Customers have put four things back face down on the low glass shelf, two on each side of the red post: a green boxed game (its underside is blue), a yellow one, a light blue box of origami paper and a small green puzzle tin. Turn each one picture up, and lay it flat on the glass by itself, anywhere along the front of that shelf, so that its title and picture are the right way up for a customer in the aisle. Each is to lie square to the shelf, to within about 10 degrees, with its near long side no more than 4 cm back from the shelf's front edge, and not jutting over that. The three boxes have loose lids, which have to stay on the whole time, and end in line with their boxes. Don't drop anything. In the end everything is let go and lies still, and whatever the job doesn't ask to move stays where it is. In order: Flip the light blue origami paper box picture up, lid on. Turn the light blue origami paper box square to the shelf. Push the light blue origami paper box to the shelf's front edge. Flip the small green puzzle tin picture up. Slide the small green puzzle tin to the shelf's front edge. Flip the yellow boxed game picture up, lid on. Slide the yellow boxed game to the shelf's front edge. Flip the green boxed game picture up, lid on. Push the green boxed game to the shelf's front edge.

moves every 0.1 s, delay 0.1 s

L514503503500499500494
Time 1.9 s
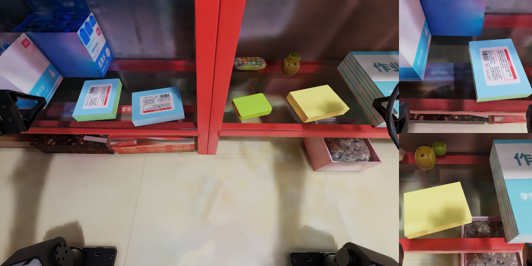C559 R596560302503556583600499497098 L414561305502556583600499498097

L529506506499497500494
L536508508499495500500
L532507509500491500494
L528508510500488500494
L526507510500487500500
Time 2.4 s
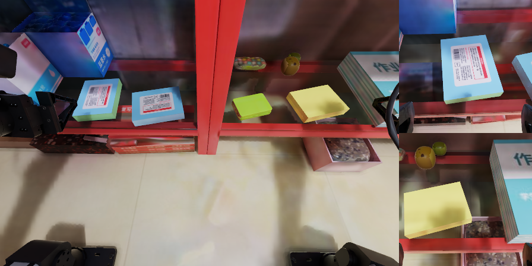C559 R596560302503556583600499497098 L431564307505557582600499494088

L526509511500487500494
L528507511501487500494
L529505511502487500500
L529501511503487499494
L531497513504488498494
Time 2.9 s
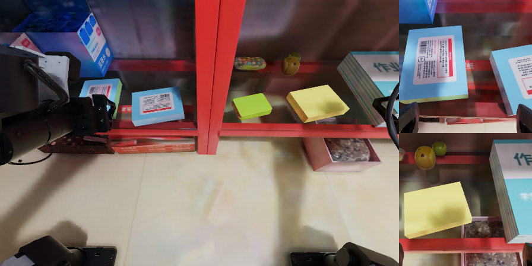C559 R596560302503556583600499497098 L448574311496563577600503502078

L533491514506489497500
L535488514507490497493
L537488514507490497493
L537489514506491496500
L537490513505491496494
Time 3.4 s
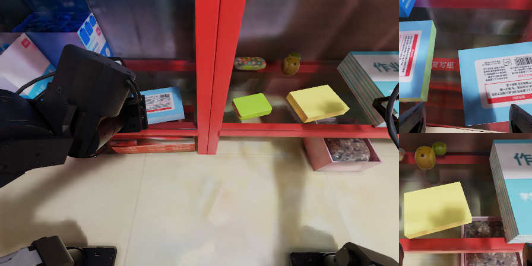C559 R596560302503556583600499497098 L463577315490563577600504509070

L535491512505492496494
L533490511505492496500
L527490509505493497500
L517490501505495497500
L509489494505497497500
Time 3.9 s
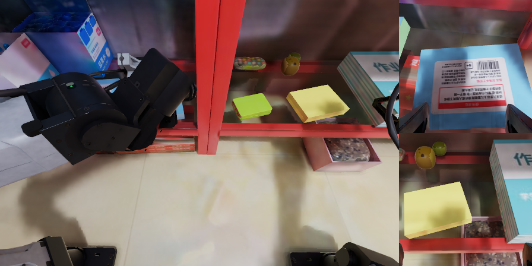C559 R596560302503556583600499497098 L474579317485563576599504515065

L505489491505497497500
L503490491505498497500
L501491491505498497500
L499492490504498498500
L498493489503499499500
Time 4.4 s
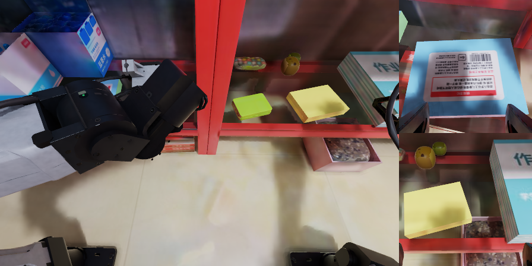C559 R596560302503556583600499497098 L476579314485562577599503517065

L498493489503499499500
L498493491503499499500
L498492494503499499500
L498492497503499499500
L498493497503499499500
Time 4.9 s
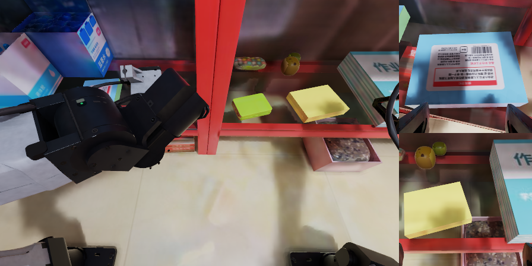C559 R596560302503556583600499497098 L476579312485562577599502517065

L498493497503499499500
L498492497503500499500
L498492498503500499500
L499492498503500499500
L499492498503500499500
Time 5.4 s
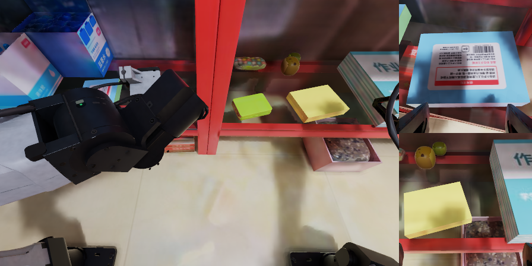C559 R596560302503556583600499497098 L475580312485562577598502517065

L499492498503500499500
L499492498503500499500
L500491498503500499500
L500491498503500499500
L500493499
L500494499
L500494499
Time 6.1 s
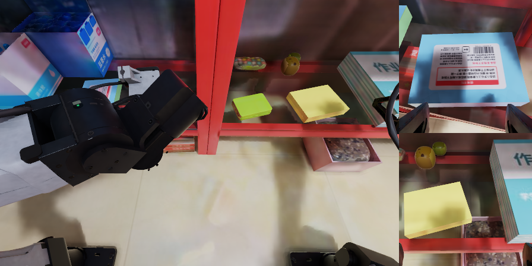C559 R596560302503556583600499497098 L475579311485561578598502517065

L500494499
L500494499
L500495499
L500497500
hold
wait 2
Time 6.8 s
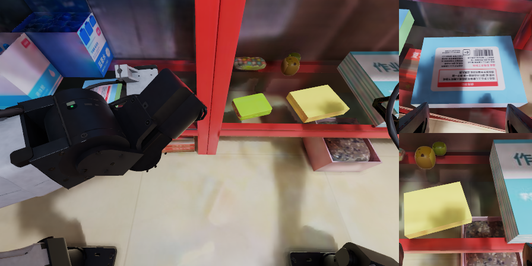C559 R596560302503556583600499497098 L475578311485560579598501517064

L498502515500502500500
L495505529499504500500
L491509534497506502500
L489510536494508505500
L493509538493510505500
L496509537493511505500
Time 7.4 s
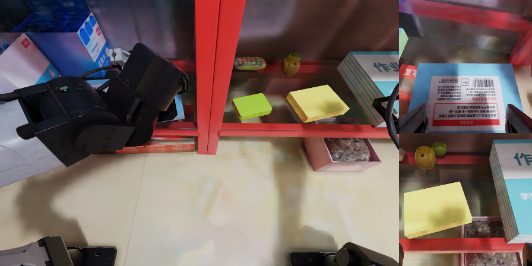C559 R596560302503556583600499497098 L471577324489558581599497516064

L500509540492511504500
L502506543492511502500
L502504543493510500500
L502510542488508499500
L502515542483506498500
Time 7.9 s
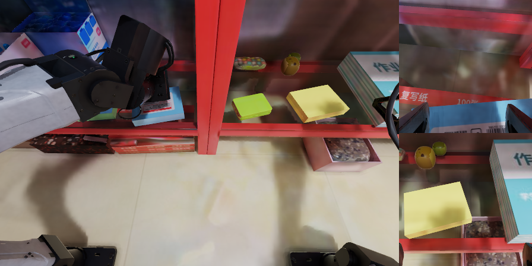C559 R596560302503556583600499497098 L468581340491568573600503509064

L504513532486504497500
L506515523484501496500
L506515514481499495500
L508514514480496493500
L505518513480492492500
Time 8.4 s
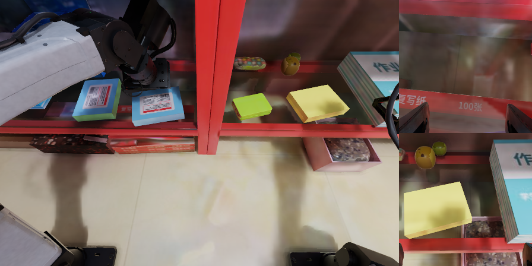C559 R596560302503556583600499497098 L467587346489585552599506510064

L506519511480490491500
L507520510480490490500
L508515502487492491500
L509510494494495492500
L508504485497497494500
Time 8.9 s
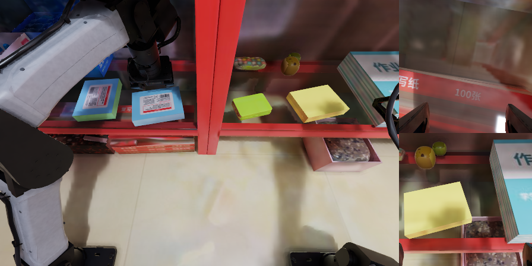C559 R596560302503556583600499497098 L468592346489593534598504520064

L506502479497498496500
L507500475497500497500
L510500474498501497500
L510501474498500497500
L509502474497500497500
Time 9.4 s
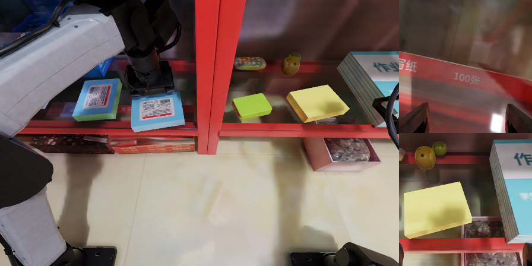C559 R596560302503556583600499497098 L469592339490593534598503520064

L507503480497500498500
L506503485497500498500
L505503489498500498500
L504504490498500498500
L503500496500500499500
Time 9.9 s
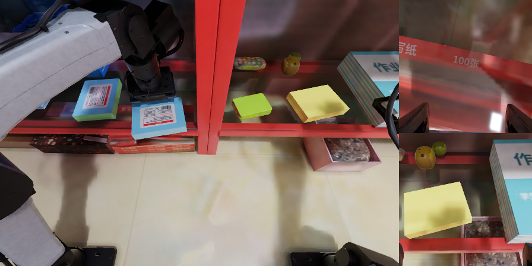C559 R596560302503556583600499497098 L470591334490593535598502521064

L502496502502500499500
L501490506511501499500
L500483508518501499500
L496478503522501499500
L495473503523501499500
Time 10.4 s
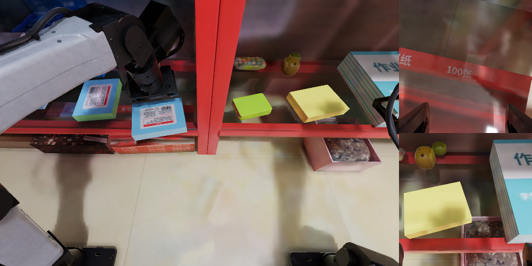C559 R596560302503556583600499497098 L472588337494586551598495521064

L494476497522499497500
L494480492520498496500
L496483480518495493500
L498484473516492490500
L500484466514489486507
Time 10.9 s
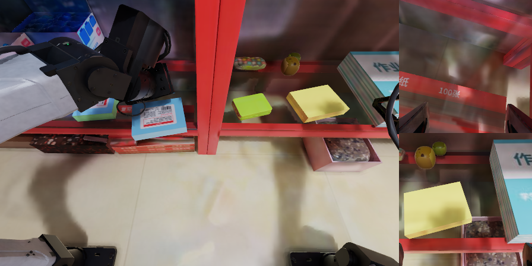C559 R596560302503556583600499497098 L472578332500566575596479519064

L500485463512487483507
L500487462510486481507
L500489462509485480500
L499492473506487484500
L499495473506486483500
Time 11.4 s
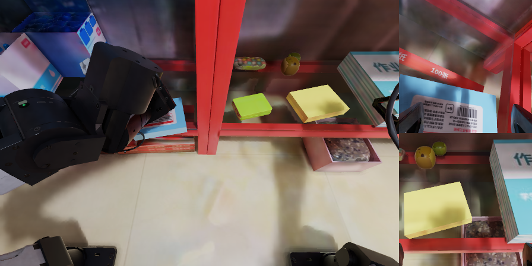C559 R596560302503556583600499497098 L474572316503554584585455526074

L500498468506486482500
L499501474504489486500
L497500476505487483506
L497502474506486481506
L500506470507486478505
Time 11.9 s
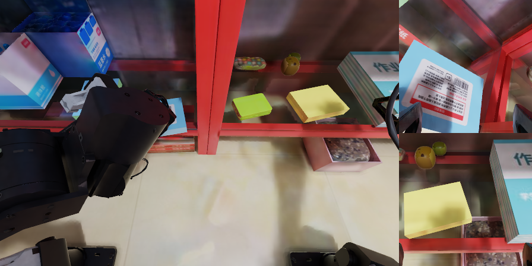C559 R596560302503556583600499497098 L476572302504546589568434531080

L499507472508485476500
L496513480508485475500
L495518486507485475500
L495525496507486475500
L497531502508487475500
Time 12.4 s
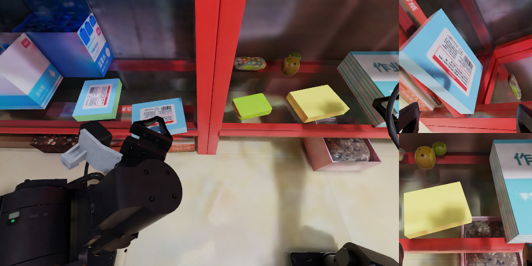C559 R596560302503556583600499497098 L477577295504536593541414532081

L496532511508489477500
L495529516507491481500
L495523514504494490500
L494521516502496498500
L496515517502497499500
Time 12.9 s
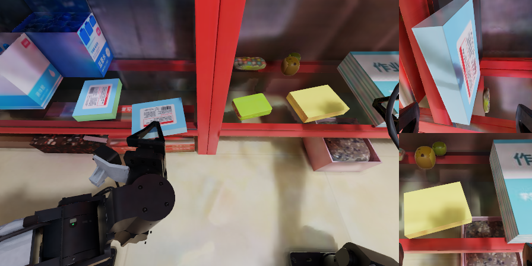C559 R596560302503556583600499497098 L476585300503522597505403522081

L497514518501498501500
L499515515500500503500
L501515513499501504500
L502515512499502504500
L502514512499502503500
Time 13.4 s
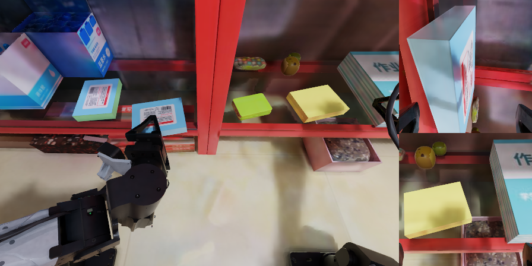C559 R596560302503556583600499497098 L475586305501517599498402517081

L502514511499502504500
L503513511498502504500
L503513508498502505500
L503511506497502505500
L502511504497503505500
